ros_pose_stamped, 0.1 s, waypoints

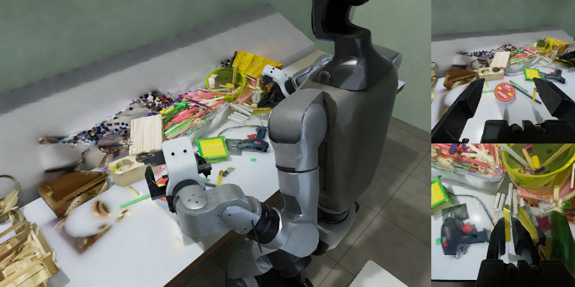R 273 -123 71, 67 29 -69, 40 -92 1, 10. L 164 278 177, 89 -37 -28, -38 -93 1, 82. Camera -208 511 608, 55 -51 -67, -68 -73 0
right_pose: {position: {x: 0.2728, y: -0.1226, z: 0.0706}, orientation: {x: -0.899, y: -0.190, z: -0.386, w: 0.077}}
right_gripper: {position: 0.0096}
left_pose: {position: {x: 0.1644, y: 0.2783, z: 0.1770}, orientation: {x: 0.785, y: -0.150, z: 0.590, w: 0.120}}
left_gripper: {position: 0.0822}

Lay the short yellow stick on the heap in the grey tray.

right_pose: {position: {x: 0.2864, y: -0.0941, z: 0.0850}, orientation: {x: -0.879, y: -0.272, z: -0.377, w: 0.106}}
right_gripper: {position: 0.0000}
left_pose: {position: {x: 0.1643, y: 0.2784, z: 0.1770}, orientation: {x: 0.785, y: -0.150, z: 0.589, w: 0.120}}
